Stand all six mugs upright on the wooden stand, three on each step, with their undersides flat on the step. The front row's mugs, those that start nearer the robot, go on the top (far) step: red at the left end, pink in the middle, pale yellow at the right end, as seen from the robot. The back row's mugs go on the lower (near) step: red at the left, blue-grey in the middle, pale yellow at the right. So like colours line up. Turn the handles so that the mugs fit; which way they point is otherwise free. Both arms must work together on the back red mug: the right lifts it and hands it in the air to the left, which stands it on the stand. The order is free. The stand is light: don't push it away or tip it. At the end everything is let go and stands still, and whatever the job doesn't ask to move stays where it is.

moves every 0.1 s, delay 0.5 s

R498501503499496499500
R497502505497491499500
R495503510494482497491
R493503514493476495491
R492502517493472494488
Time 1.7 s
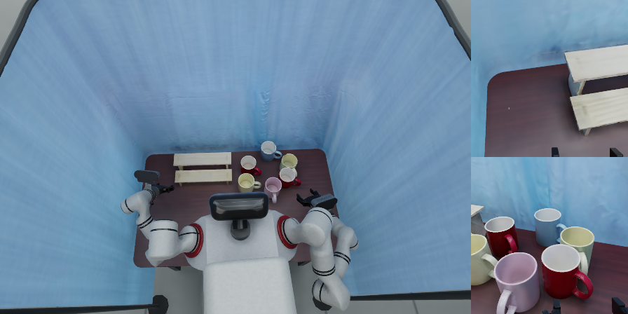C563 R575814367472559576594499535063e572757261 L409816378509584554599500484063e426776298

R492503517493471493493
R492502518494471492489
R491502518495471492493
R492502518495471492489
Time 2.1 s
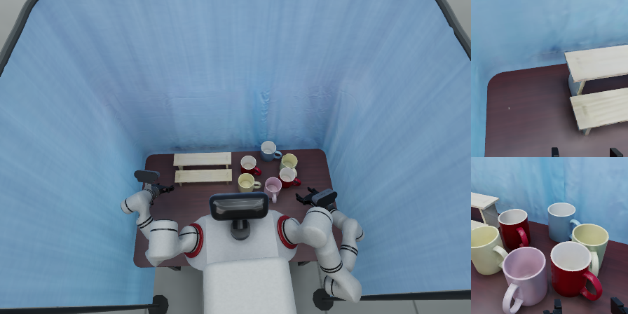C563 R573815371459565564584500554056e586756270 L409816378509584554599500484063e426776298

R491502518496471491493
R493500516498476492492
R494500514498481494495
R497501508499488496500
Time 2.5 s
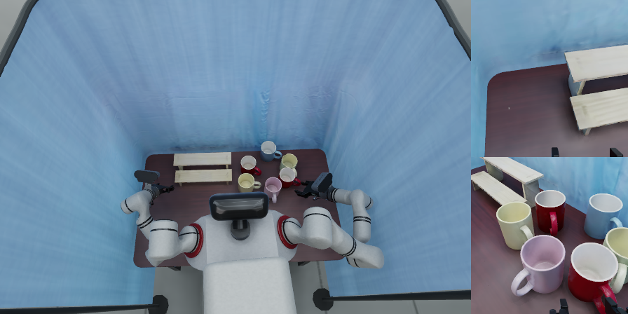C563 R570817377445575537556500583044e604753294 L409816378509584554599500484063e426776298

R498499506500493497500
R501501501499497499500
hold
hold
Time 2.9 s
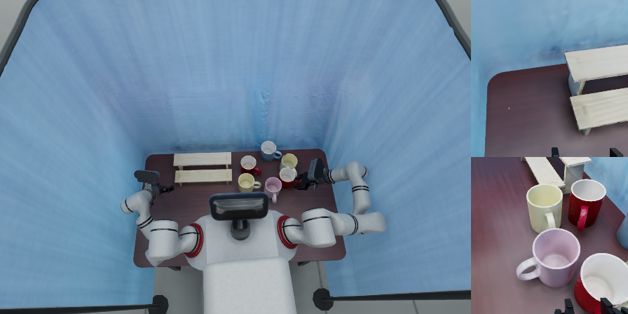C563 R567819383444582514525500597034e609749316 L409816378509584554599500484063e426776298

hold
hold
R487501503
R475503507
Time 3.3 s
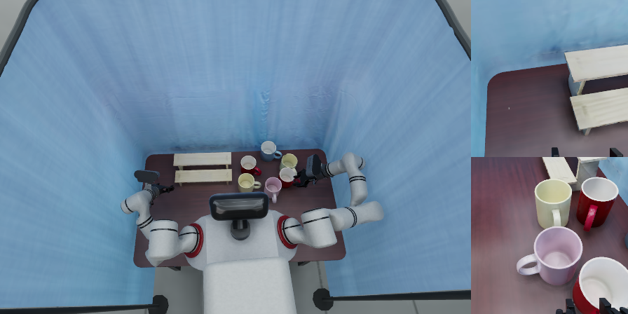C563 R567819384445583511519500598033e608748323 L409816378509584554599500484063e426776298

R472509509
R478516507
R487520503
R494521501
R498519500
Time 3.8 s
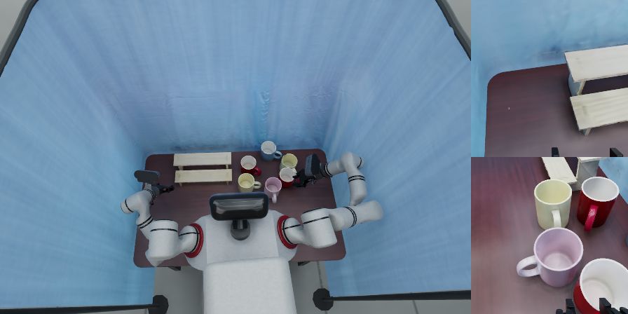C563 R562819386445583510519501598033e607749324 L409816378509584554599500484063e426776298

R498516500
R498509501500500500467
R499503501500500500467
R499500501501500500479
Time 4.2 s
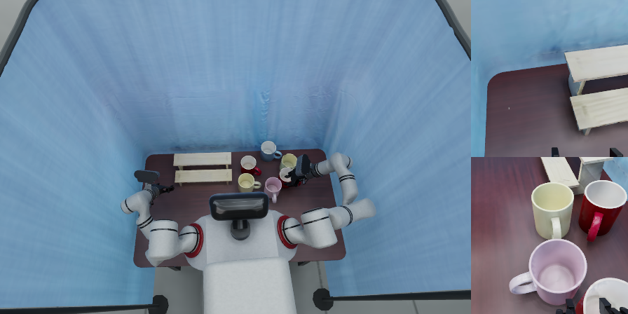C563 R557827387445583510518500598033e603753326 L409816378509584554599500484063e426776298

R499500500500500500494
R500500501500501500494
R500500501500501500494
R500497500
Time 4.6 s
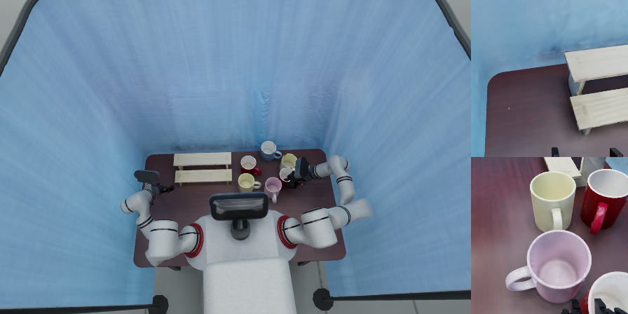C563 R556830387445583510518500598007e602754326 L409816378509584554599500484063e426776298

R500493500
R500479501
R500468502
R500470503
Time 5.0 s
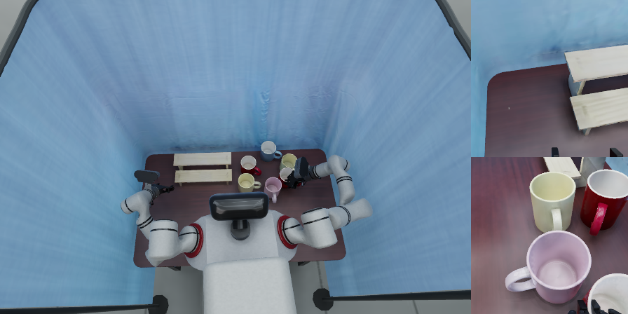C563 R556830387445583510519500598007e602754326 L409816378509584554599500484063e426776298

R501478502
R500488501
R499494502
R499497502
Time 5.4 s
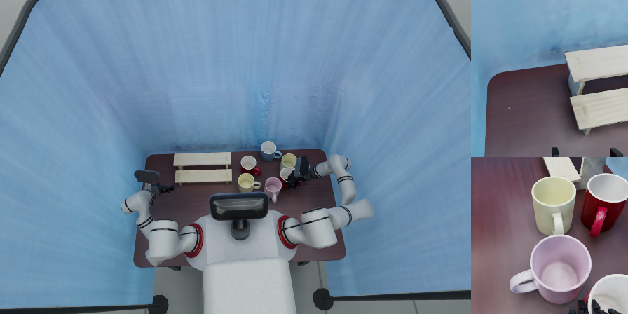C563 R556823387445583510519501598007e604752326 L409816378509584554599500484063e426776298

R499498502
R499498502
R499498502
R499498502
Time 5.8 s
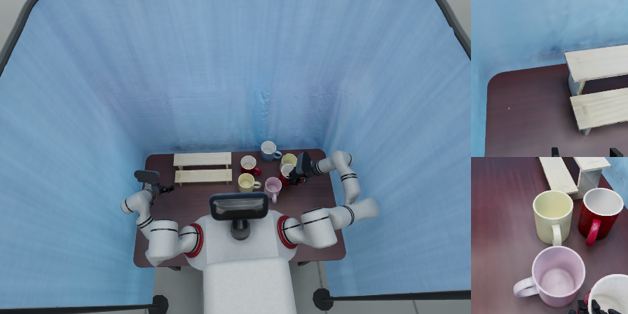C563 R556819387445583510519500598007e606750326 L409816378509584554599500484063e426776298

R499498502
R499498502
R499499501
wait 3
R500486500 L512495506501506500500
R500472500 L525489511501512500500
R498458501 L544480520502521499492
R495452501 L555474525503526499492e474490522
R478463502501497499494 L561471528503529499489e472486530
R464480502501497499494 L559471527503530500493
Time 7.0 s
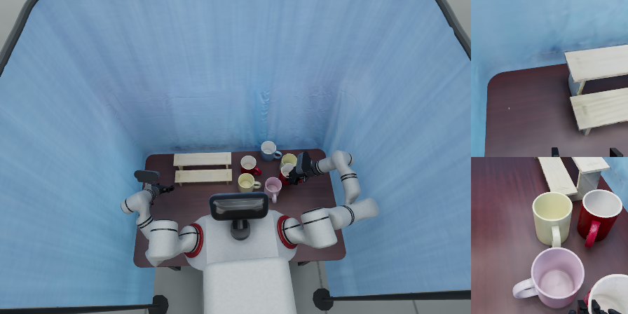C563 R556815387445583510520501598007e607747326 L412815379512584553598500479063e424775300

R445492501501496500494 L561470528503530499490
R435498503501496500494 L562470528503530498493
R428499503501496500494 L562470528503530498490
R428499504501496500494 L562470528503529498493
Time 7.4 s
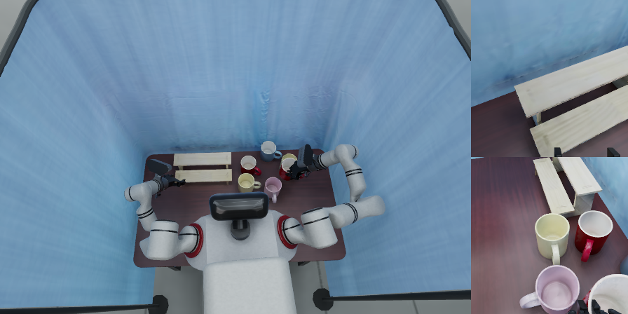C563 R552800388445583511520500598007e608744330 L431807387529582549587499450054e420772309

R427499504501495500494 L557471526502526498491
R426498503501496501494 L552473524502524498494
R433498503501496501494 L536480517502517498495
R439499502501496500494 L523486511501510499500
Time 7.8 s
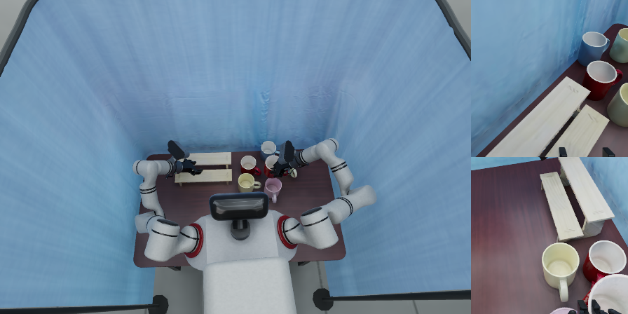C563 R528798389445583508517501599007e600745340 L456796397550579535558499419043e417762328

R458500502 L509495505500505500500
R472499500 L504497503
R489501501
R496501501
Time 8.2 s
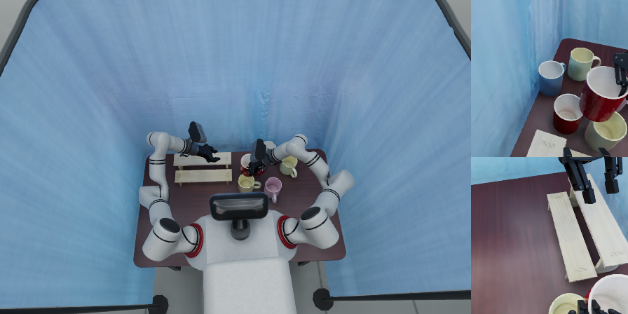C563 R500798390444583506512501599007e585746352 L477786406562577518528500404034e421751345

hold
hold
hold
hold
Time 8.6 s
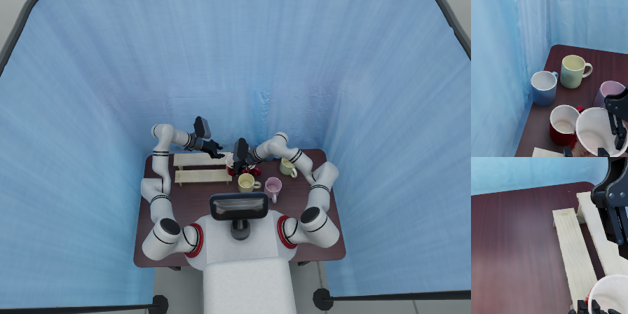C563 R488798391444583505510501599007e575746357 L479785407562577515524500403033e423746349

hold
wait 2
L513503502
L525506504
L530514504
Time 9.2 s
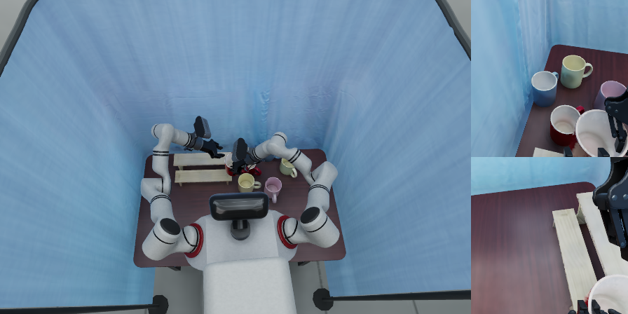C563 R488798391445583505510500599007e575746358 L480785407562577516525500403033e425746349

L526520504
L516522502
L510520501
L505519501
L504518500
L503510499499499500467
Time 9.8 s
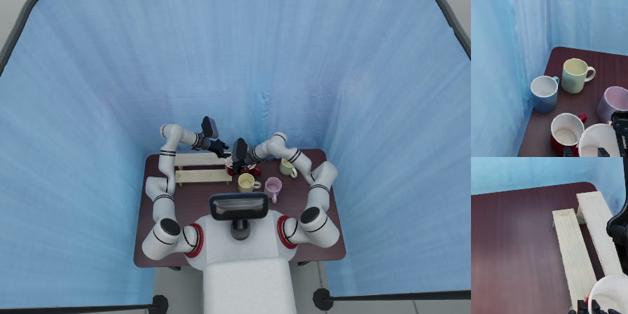C563 R488798391445583505510500599007e575746358 L489790409562577516524500403033e428748349

L502504499499499500467
L501501499500500500479
L501501500500500499494
L501501500500500499494
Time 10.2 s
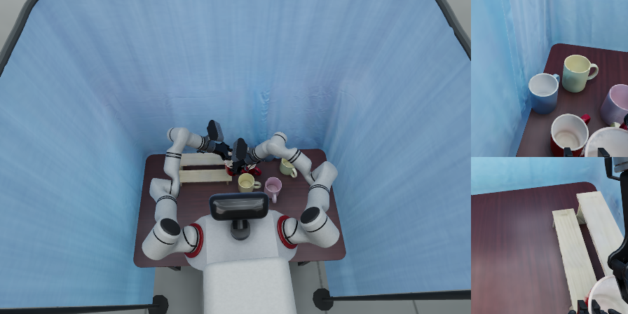C563 R488798391445583505510500599007e575746358 L491797410562577516524501403033e431750348

L500500500500500500494
hold
hold
hold
